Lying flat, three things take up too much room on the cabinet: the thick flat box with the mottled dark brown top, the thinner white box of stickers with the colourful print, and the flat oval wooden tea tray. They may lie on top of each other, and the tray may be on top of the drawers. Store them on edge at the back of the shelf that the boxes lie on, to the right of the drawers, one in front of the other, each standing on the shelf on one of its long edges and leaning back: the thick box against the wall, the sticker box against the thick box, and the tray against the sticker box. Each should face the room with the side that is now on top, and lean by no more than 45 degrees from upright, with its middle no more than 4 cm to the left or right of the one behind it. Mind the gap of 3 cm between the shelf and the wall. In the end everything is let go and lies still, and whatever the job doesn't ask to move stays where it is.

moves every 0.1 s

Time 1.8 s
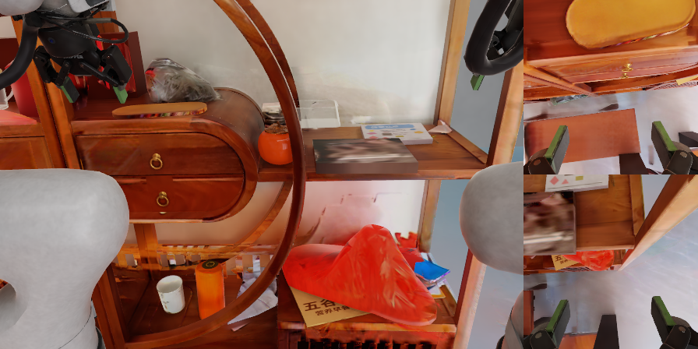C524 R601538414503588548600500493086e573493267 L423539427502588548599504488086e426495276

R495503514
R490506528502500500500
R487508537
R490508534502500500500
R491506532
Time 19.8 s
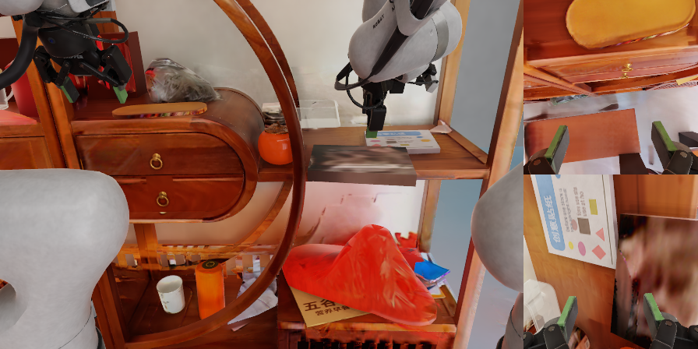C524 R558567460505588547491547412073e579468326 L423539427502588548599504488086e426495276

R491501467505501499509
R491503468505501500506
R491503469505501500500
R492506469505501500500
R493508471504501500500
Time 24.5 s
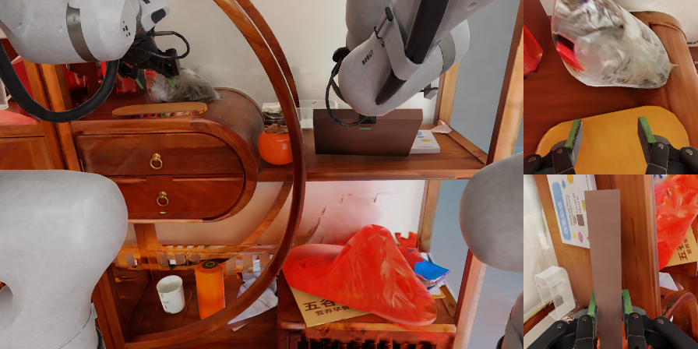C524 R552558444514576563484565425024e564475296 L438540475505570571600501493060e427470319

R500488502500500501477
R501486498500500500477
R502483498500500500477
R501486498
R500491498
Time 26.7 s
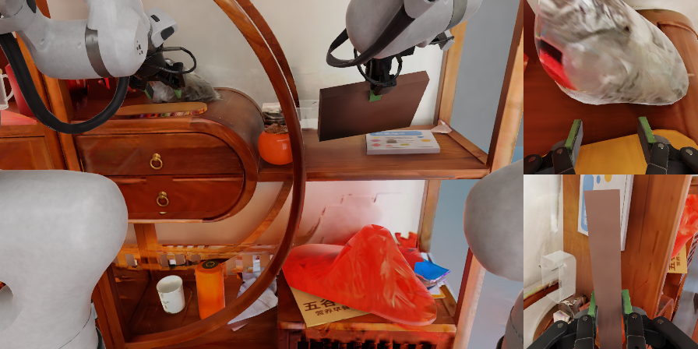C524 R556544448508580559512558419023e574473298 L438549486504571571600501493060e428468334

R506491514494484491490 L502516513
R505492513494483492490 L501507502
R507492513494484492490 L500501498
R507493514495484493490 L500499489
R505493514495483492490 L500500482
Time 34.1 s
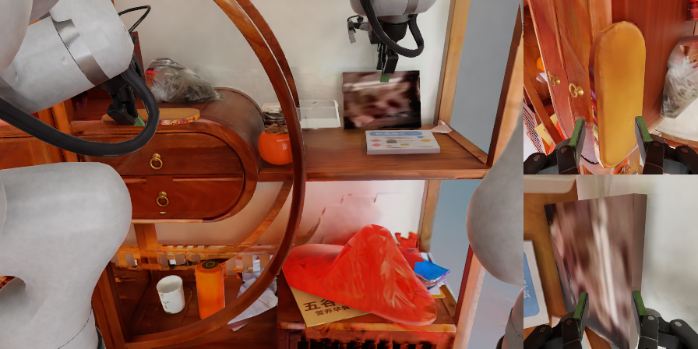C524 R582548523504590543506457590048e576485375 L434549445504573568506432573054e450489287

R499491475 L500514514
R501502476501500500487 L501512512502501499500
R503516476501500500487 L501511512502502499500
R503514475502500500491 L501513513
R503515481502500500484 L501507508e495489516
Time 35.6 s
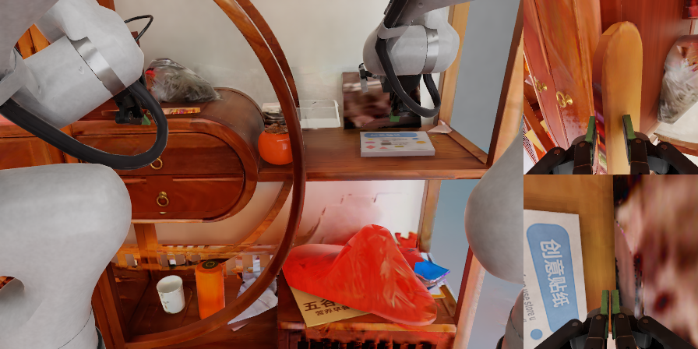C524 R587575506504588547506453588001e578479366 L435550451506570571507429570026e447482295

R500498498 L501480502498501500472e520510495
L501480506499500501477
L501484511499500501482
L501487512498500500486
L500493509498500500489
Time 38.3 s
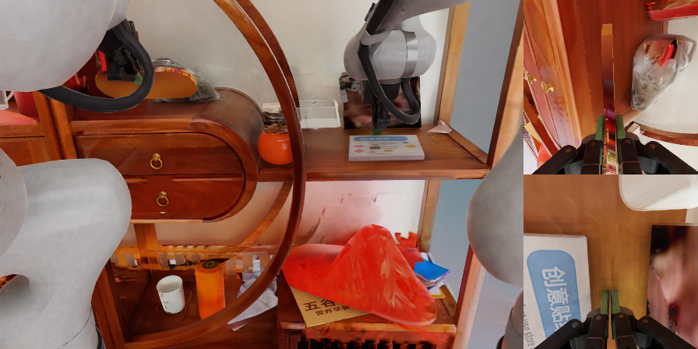C524 R574585501502594534507466594001e575480368 L435532450506571570508430571011e458489290

R500503493
R499499480
R498499469
R498500464
R498500466
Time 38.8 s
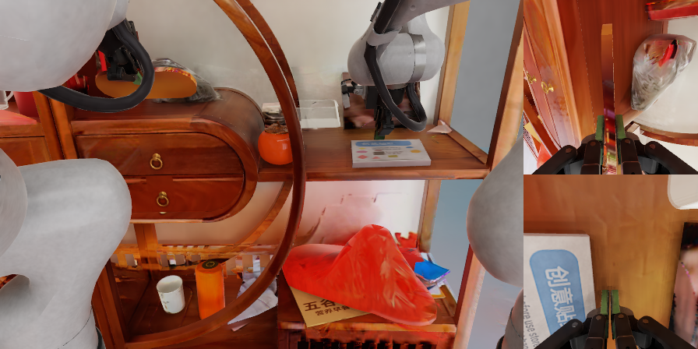C524 R573585489502594534507466594001e576476360 L435532450506571570508430571011e458489290

R498500467
R498500465
R499500473
R500500481
R499484485502500499514
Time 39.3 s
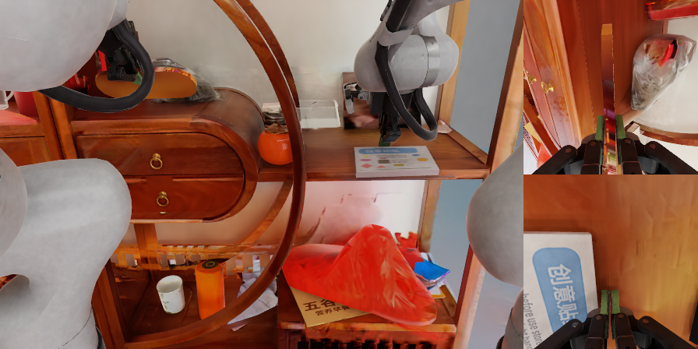C524 R572584476502594535507465594003e577471348 L435532450506571570508430571011e458489290

R499468482504500499512
R499468472506500499534
R499483466507500499525
R498494469507500499524
R498494469507501499540
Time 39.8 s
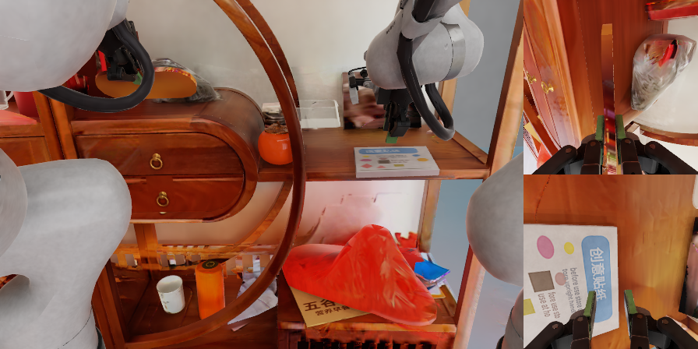C524 R571573463503589545507455589035e579468328 L435532450506571570508430571011e458489290

R499492467507501499532
R499495467507500499523
R499501467506500499518
R499504470505500499509
R498506472505500499500
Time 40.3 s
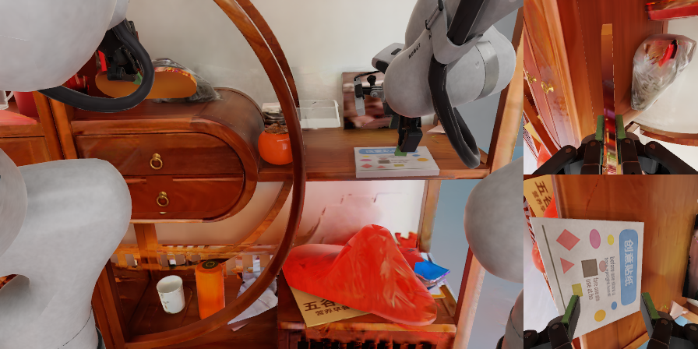C524 R570572447503584554506446584066e578469311 L435532450506571570508430571011e458489290

R500503482503501499500
R501506488502501499500
R500509491e500501498
R500511490e500501498
R500508492502500499500
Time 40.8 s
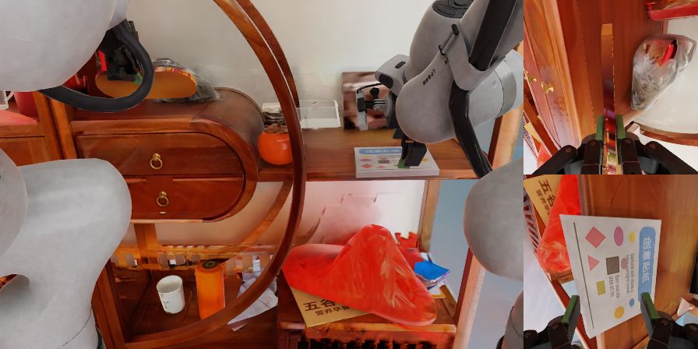C524 R569576441504582557506443582066e577470306 L435532450506571570508430571011e458489290

R500505494
R501506494
R500505494
R500505495
R500505494
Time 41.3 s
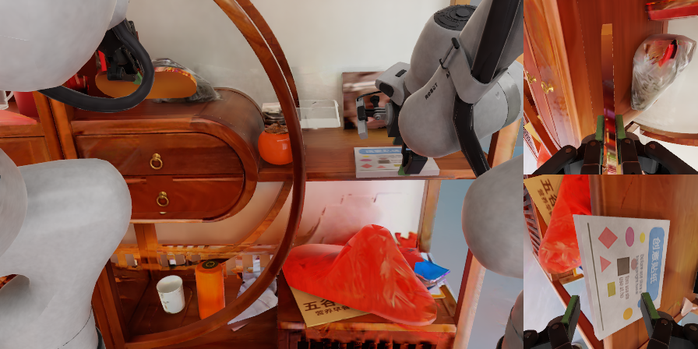C524 R569578438504582558506442581066e575470305 L435532450506571570508430571011e458489290

R501503496
R501501498
hold
hold
hold
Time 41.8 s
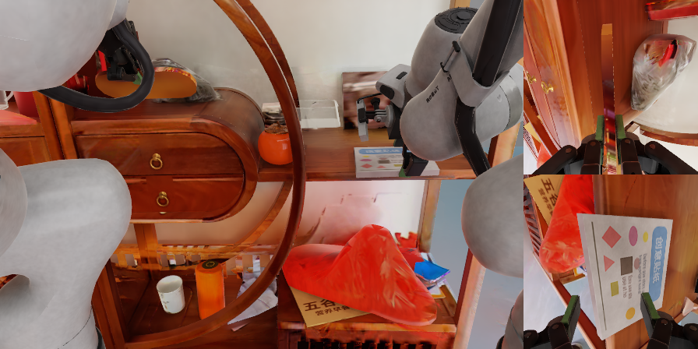C524 R569579438504582558506442581066e574470307 L435532450506571570508430571011e458489290

R501509507503500500500
R501517514505500500500
R502525519505499500500
R501523520505499500500
R500511513503500500500
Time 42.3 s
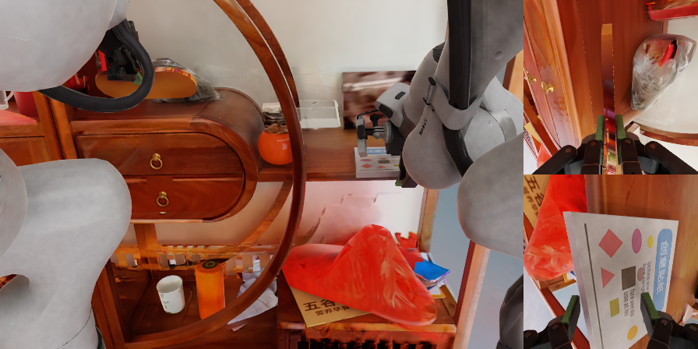C524 R570587444504577563505436577066e564469323 L435532450506571570508430571011e458489290

R499505505e490502512
R499500500500500499478
R500499497500500499478
R500495496500500500460
R500492496500500500460
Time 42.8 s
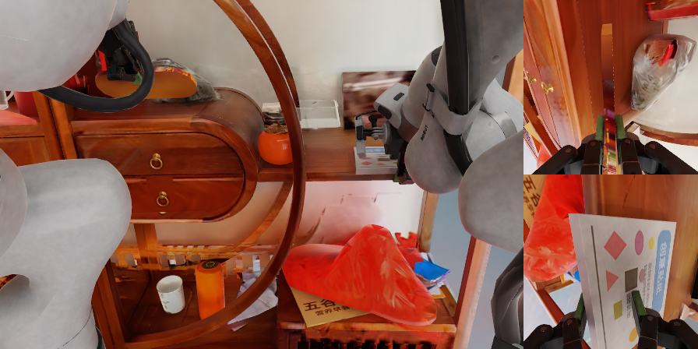C524 R570585444504576565505435576045e563469323 L435532450506571570508430571011e458489290

R500486496499501500460
R500480496498501500460
R500476499498500500461
R501478501498500500466
R501480505498500500471
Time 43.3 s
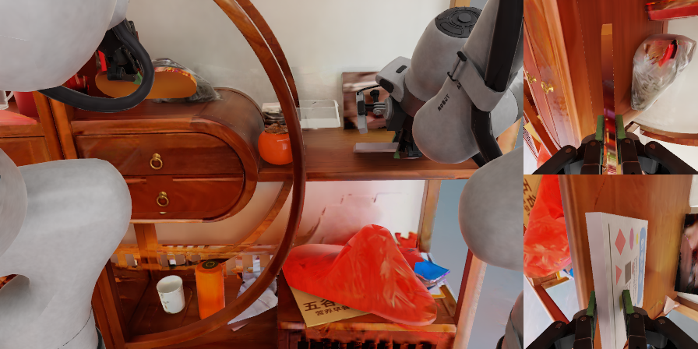C524 R570573445504576565505435576024e573469310 L435532450506571570508430571011e458489290

R501479507498500500475
R501480511499500500478
R501481512499500500481
R502483515499500500484
R501484517498500500487
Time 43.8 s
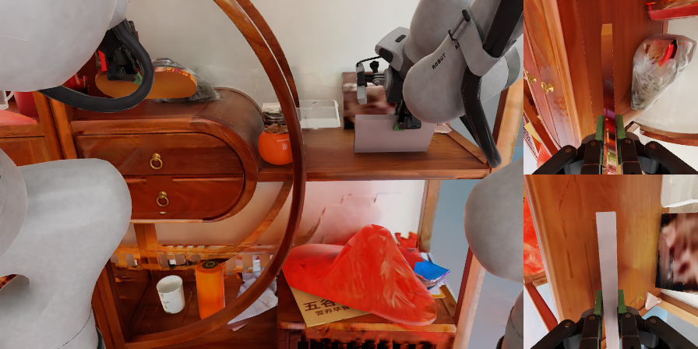C524 R571562452504576565506435576013e580470307 L435532450506571570508430571011e458489290

R500474512499500500488
R500462505499500500488
R500474497499500500488
R500494497
R499507501
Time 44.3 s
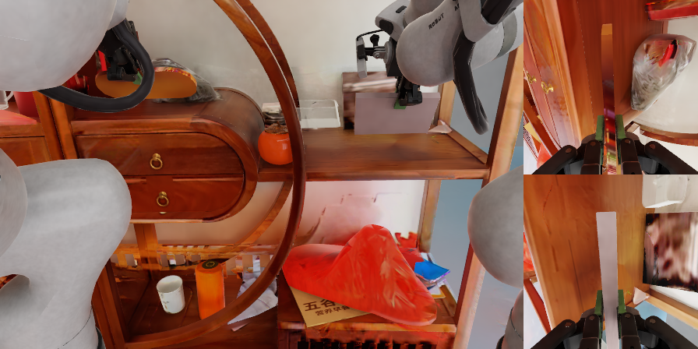C524 R571552453505577564506436577012e584471303 L435532450506571570508430571011e458489290

R500501503
R500498501
hold
hold
hold
R501496504498506505490 L505496491501508500490
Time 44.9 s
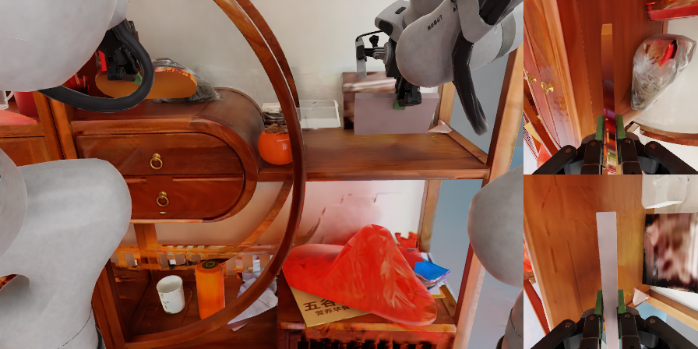C524 R571551454505577564508436577012e583471304 L435531450507571570510430571011e457490289

R502492509496513509490 L509492481501516499490
R501490512495515510490 L512491474501520498490
R500492513495515511490 L511492475500520499490
R502493511496515511490 L512493477500519499490
R503492512496515510490 L512492477500519499490
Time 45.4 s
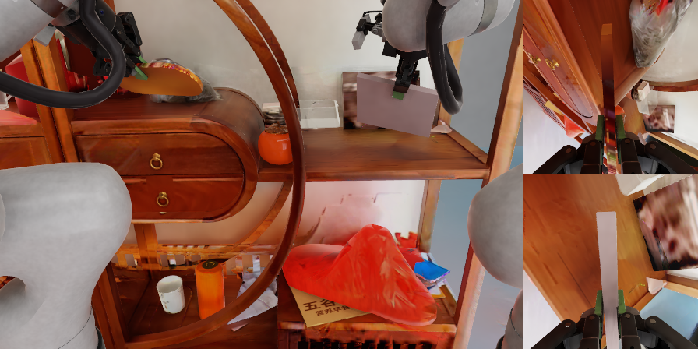C524 R572547459505583556541447574012e582470309 L441527438532570564532429562011e445493280

R502493511496515510490 L514494477501519499490
R502494512496515510490 L514495477501519499490
R502495512496515509490 L515496478501520499490
R501495512496516509490 L516496478500520500490
R501495512497516509490 L517496479500519500490
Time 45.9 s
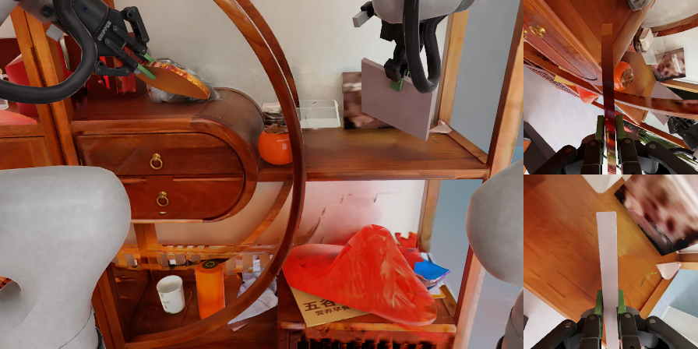C524 R574544465505587549570462561012e580468316 L450526427553569549551428546011e434495277

R502495512497516509490 L518496480501519499490
R503497511497516509490 L518498482502518499490
R502497512497516508490 L518499483503518499490
R502498512497516508490 L518498485505517499490
R501498512497517508490 L518498486506516498490
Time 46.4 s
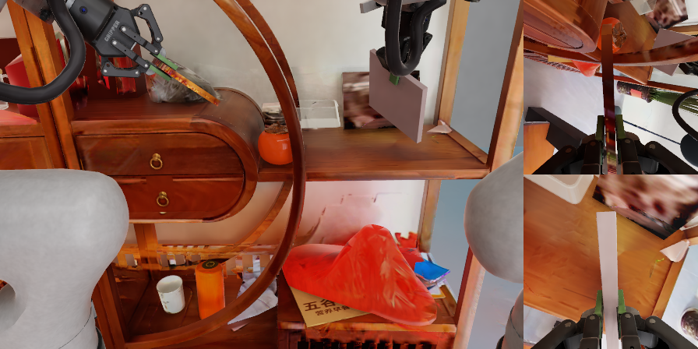C524 R575542470505590542590478537012e578468324 L460525417568566533562425522011e424495276

R503498512497517508490 L519498489507514498490e488502500
R502498511497517508490 L520499490509514498490e489503499
R502499511498517508490 L520499492511512497490
R502499512498517508490 L521499493512511497490
R502500512498517507490 L521499495514510496490
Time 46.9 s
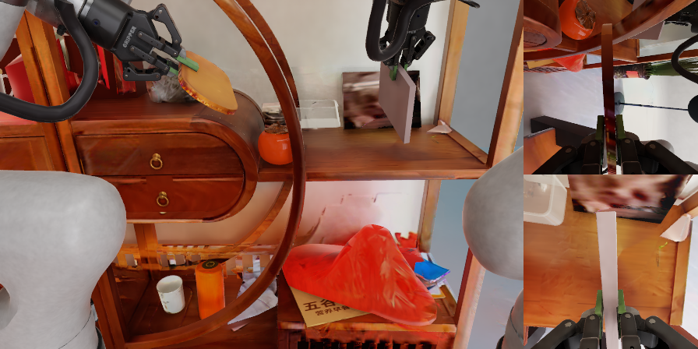C524 R577541475504593537600493506012e577468332 L471524413577557527561421493011e416497276

R502500512497517507490 L520499497515510496490
R502501512498517507490 L520500499516509495490
R502501513498517507490 L521500499516509495490
R502502512498517506490 L521499499516509494490
R502502512498517506490 L521499499516509495490
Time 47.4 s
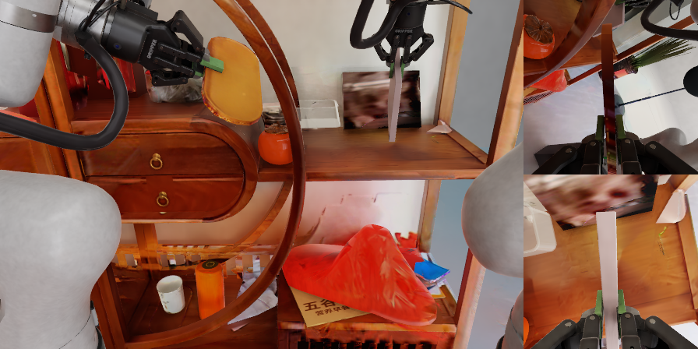C524 R578541481503595532596505474012e577469340 L482524412586543527550424459011e405499277

R503502512498518506490 L520499500517508495490e482498509
R503503512498518506490 L521499501517508495490e484495512
R501504513498517506490 L519500502517508494490
R502504513498517506490 L520499503516509495490
R503504512498518506490 L520499503516509495490
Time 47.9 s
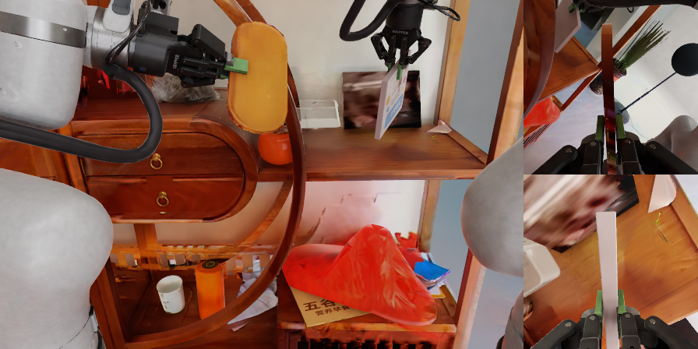C524 R579543486503596528581514443012e578471348 L492524412593527524536438431011e395496285

R503503512498518506490 L520498504516509495490
R501504512499518505490 L519498506517509494490
R502504512499518505490 L518498506517509494490
R503505512499518505490 L518498507516508494490e498479534
R503506512498518505490 L518497507516509495490e503479533
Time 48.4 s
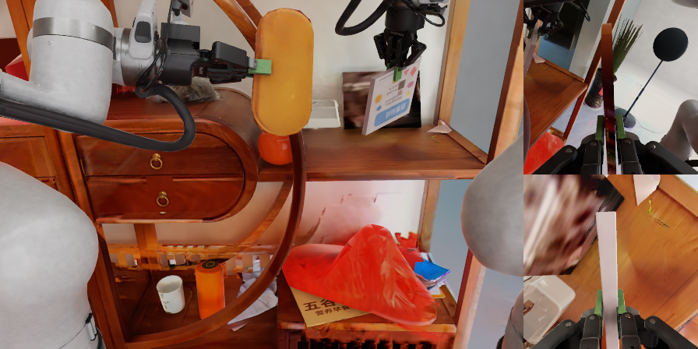C524 R581545492502597525555520419012e579474356 L502524414598513514518460410011e389487303

R503506513498518505490 L517497508517509495490
R502506513499518505490 L517496509517509494490
R503507512499518504490 L518497509516508494490
R502508511499518504490 L517497509516509495490
R502508512499518504490 L517497509517509495490
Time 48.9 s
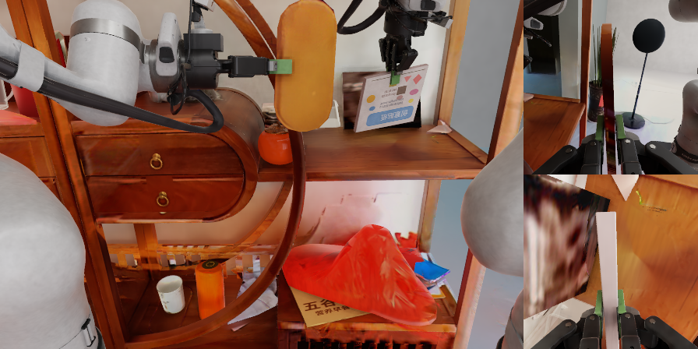C524 R582549497502597522522521405012e579477363 L511524417600503499499489401011e394478320

R503508512499518504490 L516497510517509494490
R502509510499516504490 L510498506509505496490
R501510510500514503490 L503497503
R501513508500511502490e494505509 L498496499
R501515507500509502490e494505508 L498497499
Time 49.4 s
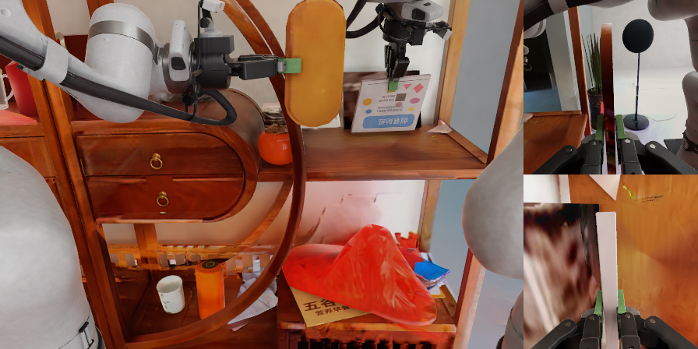C524 R583554501502598521495521402012e579480368 L515524419600499493493500400011e398474329

R499509504500505501514 L499498500
R501502502500501500510 L500498500
R502498507502500500514
R502501513503500500505
R502502522504500500508
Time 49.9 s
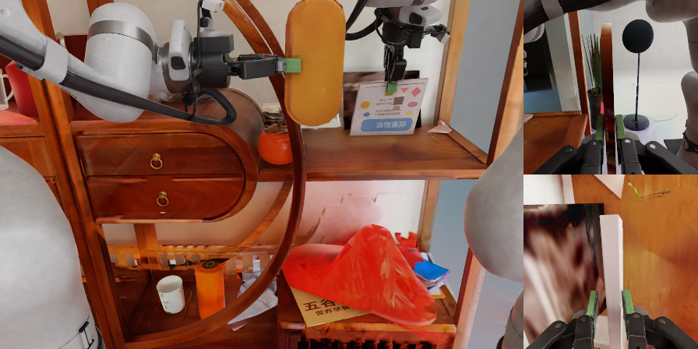C524 R583555505502597524493524403027e578481371 L515524419600499493493500400011e398474329

R502502527504500500505
R503500527504500500507
R502501522504500500500
R501501515
R501501512503500500500
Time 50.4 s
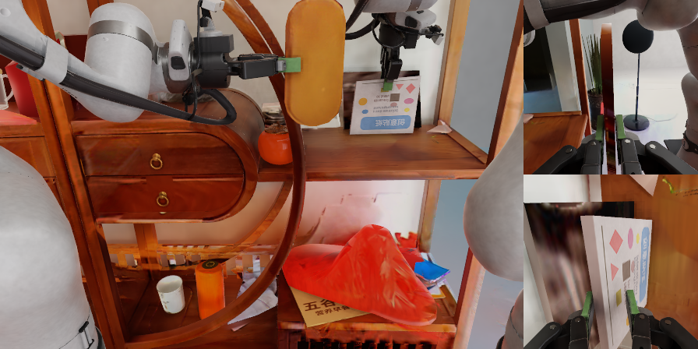C524 R584555516502595530493530405035e578486377 L515524419600499493493500400011e398474329

R501501512
R501502511503500499500
R501502507
R501498503
R501495500
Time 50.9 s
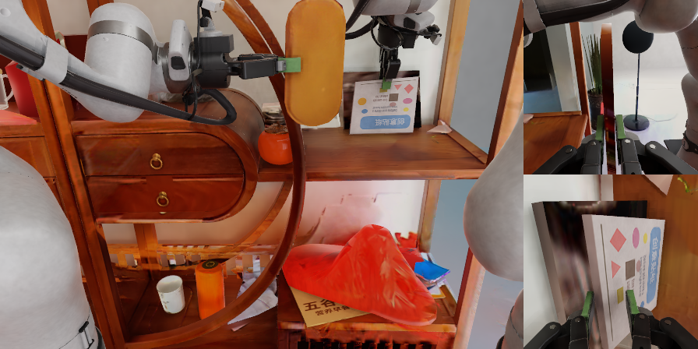C524 R584554519502594533493533406035e578487378 L515524419600499493493500400011e398474329

R501493500
R500494500
R501497500
hold
hold
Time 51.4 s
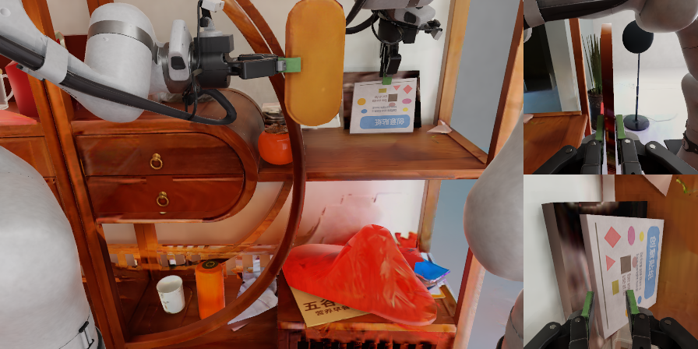C524 R584552519502594533493533406035e578486376 L515524419600499493493500400011e398474329

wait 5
R498487482502500500500
R496474463504500500500
R494474453508500500500
R494487459510500499500
R495499468510500499500
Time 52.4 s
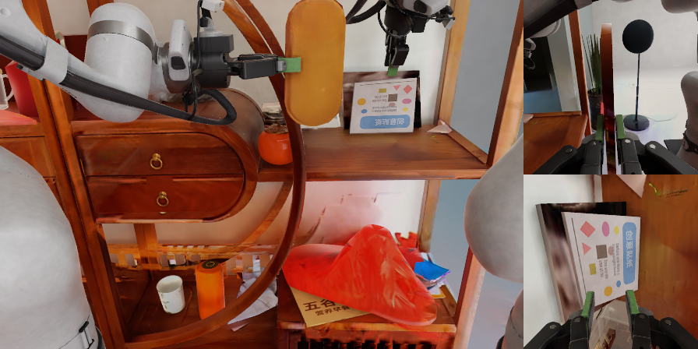C524 R582543502503590544493544410035e578474356 L515524419600499493493500400011e398474329

R497499480506500500500
R497494477507500500500
R495495473510500499500
R492496463513500499500
R495497473508500500500
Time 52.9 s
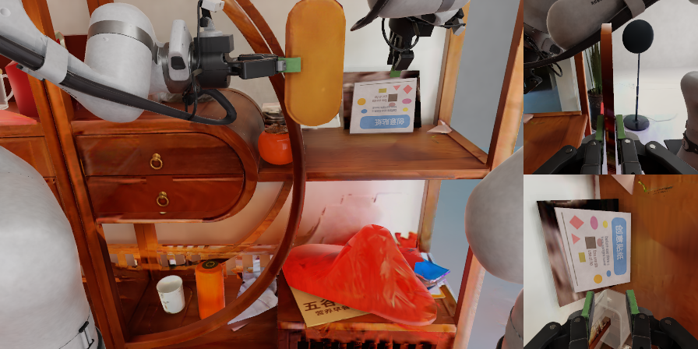C524 R579540488504582558494558419035e579469337 L515524419600499493493500400011e398474329

R496497477506499501500
R494495476507499502500
R492494467508499503500
R490495464506498505500
R489494469505497508500
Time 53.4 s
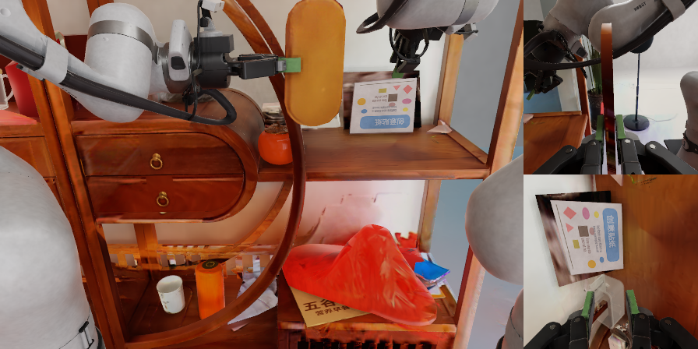C524 R575537474498574567491566426035e581468319 L515524419600499493493500400011e398474329

R492496477503497507500
R490495476500496509506
R486494475497494513506
R482492470495492517506
R484492470495492518500
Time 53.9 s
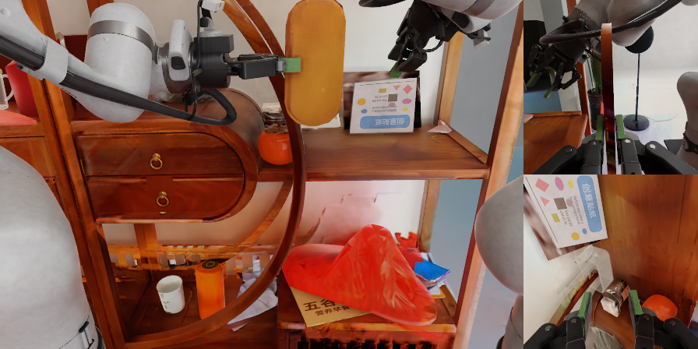C524 R569534461475573563483561422042e591471306 L515524419600499493493500400011e398474329

R483493474495492517500
R483493474495492517500
R483492473494492517505
R484492473494492518505
R485493474495492518506
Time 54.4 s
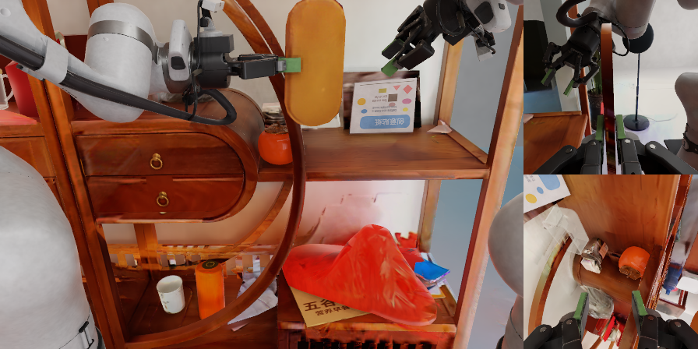C524 R560530447444567550477545414048e604477298 L515524419600499493493500400011e398474329

R485493474495492517500
R486493474495493517500
R487493476495493517500
R488495476495492518500
R489495476495492518500
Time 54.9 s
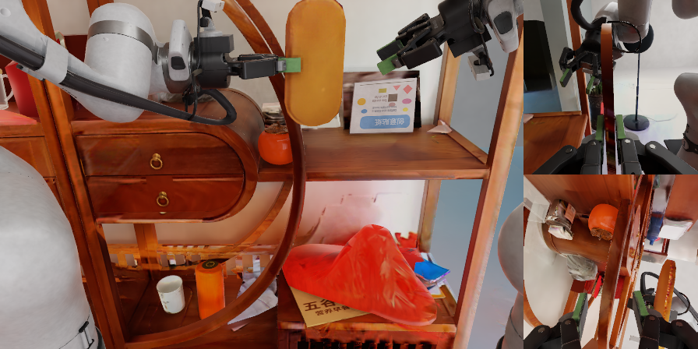C524 R553528434420549534477527407050e615484293 L515524419600499493493500400011e398474329

R490494477495493518500e514511495
R490494476495493517500e513511495
R489495477495493517500
R489495479496493517500
R494497488498496511500
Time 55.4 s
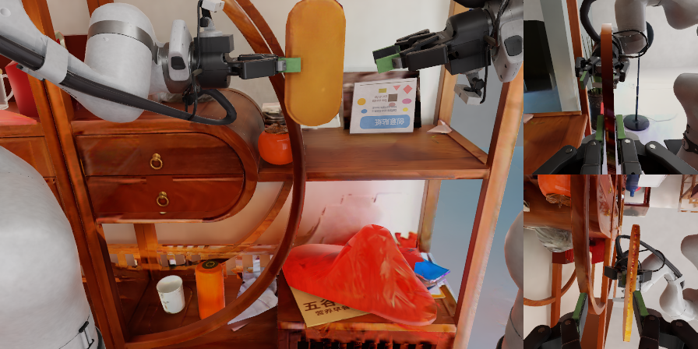C524 R548526422405525520483512402050e623490292 L515524419600499493493500400011e398474329

R493498492498496509500
R490496491497495511500
R489497491497495512500
R491498495498497509500
R492496496499498507500
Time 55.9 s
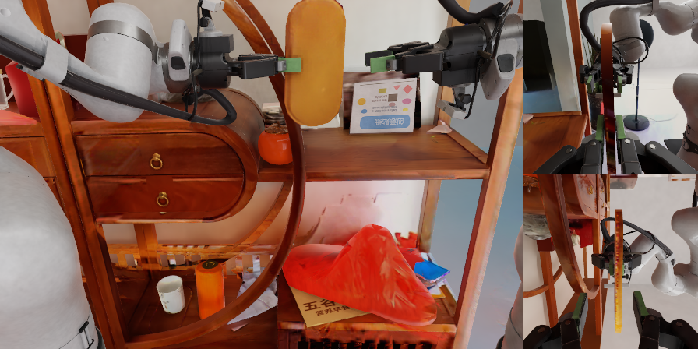C524 R543525418401510512488504401050e628492296 L515524419600499493493500400011e398474329

R493498497499498506500
R494498498499498506500
R494497498499498506500
R493497497499498506500
R496498498499498504500
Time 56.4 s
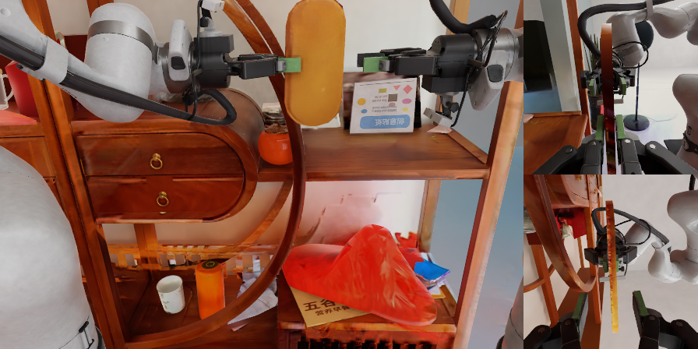C524 R539525417400501508492500400050e631493299 L515524419600499493493500400011e398474329

Re498498502
R501498501e496497499
hold
hold
hold
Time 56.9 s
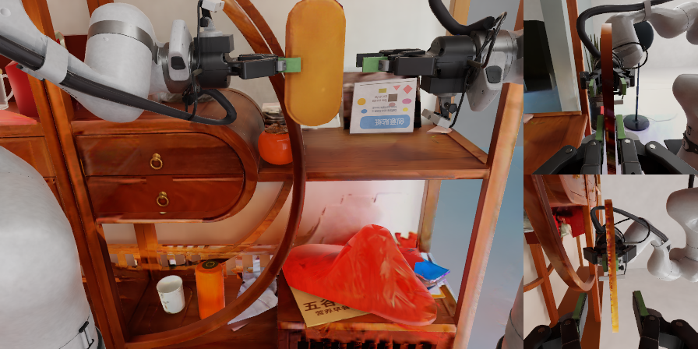C524 R539524417400500507493499400050e631492300 L515524419600499493493500400011e398474329

hold
hold
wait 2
R491500499500500500493
R483501499500500500493
R483502501
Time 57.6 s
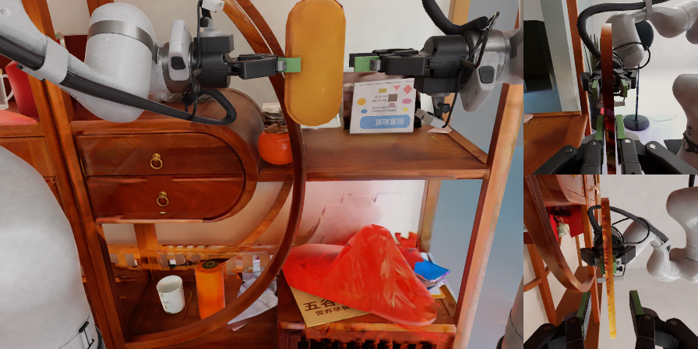C524 R535524416400500507493500400043e630492301 L515524419600499493493500400011e398474329

R488501502500501500493
R491499501500501500493
R490500500500500500495
R491500500
R492500501
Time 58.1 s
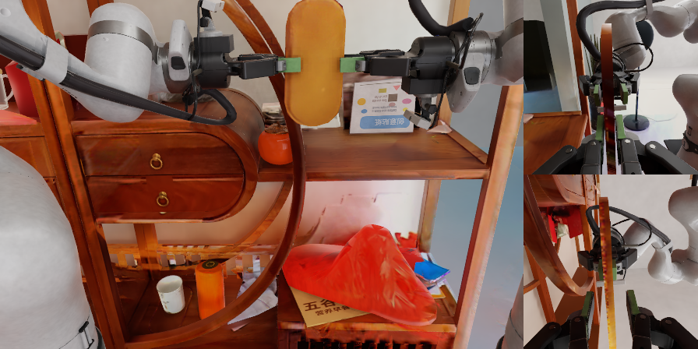C524 R531524416400499507493500400036e630491303 L515524419600499493493500400011e398474329

R496501501
R495501501500501499491
R494500502500501500491
R493500501500500500494
R497501501501500500474
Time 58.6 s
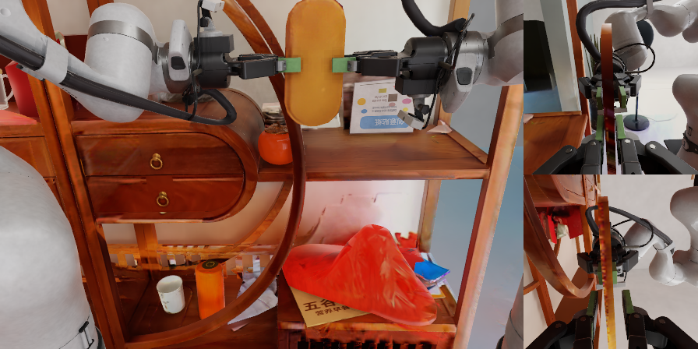C524 R528525417400500508492500400025e630491304 L515524419600499493493500400011e398474329

R500500501500500500474
R500499501500500500478
R500499500500500500487
R500500500500500500490
R500500500500500500490
R500500500500500500490
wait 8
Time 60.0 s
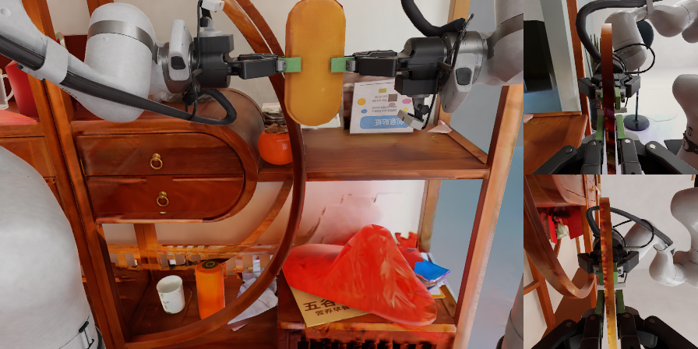C524 R528525417400500508492500400011e630491304 L515524419600499493493500400011e398474329

L499500500500500500540
L498500500500500500540
R514501504502503493490 L485500501500500500540
R528502507505506486490 L473499502500500500536
R531500508505507484490 L463498501500500500526
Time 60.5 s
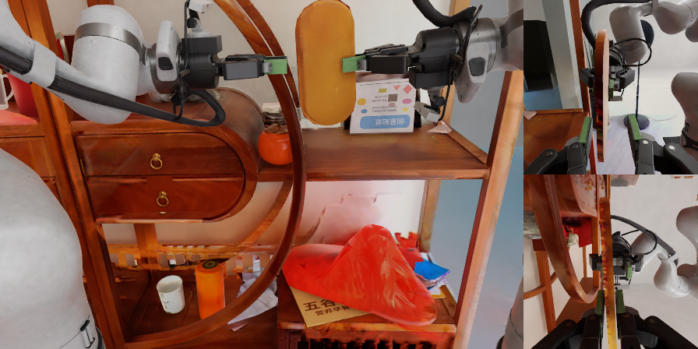C524 R535525420402512514487506401011e628490299 L507524420600499494494500400043e396475326

R521502507504505485490 L464499500500500500517
R510504509502503489490 L472500501500500500508
R509503512502504490490 L472500501
R511504511503504489490 L468500502
R512504511503505488490 L462499502
